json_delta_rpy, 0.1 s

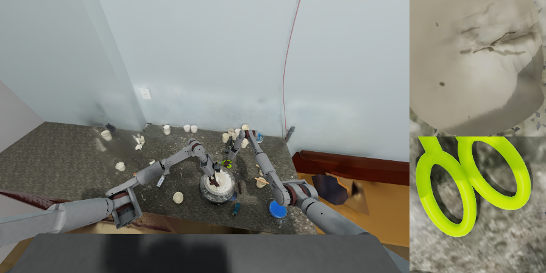R 671 -171 21, 7 10 -99, 80 -60 0, 77. L 495 -81 113, -11 -44 -89, -99 13 6, 77. Base. Camera 115 1 878, 69 0 -73, 0 -100 0

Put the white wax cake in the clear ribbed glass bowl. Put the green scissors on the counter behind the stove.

{"right": {"position": {"x": -1.2, "y": -0.5, "z": 11.2}, "grip": 1.00}, "left": {"position": {"x": 1.1, "y": 4.5, "z": 8.4}, "grip": 1.00}}
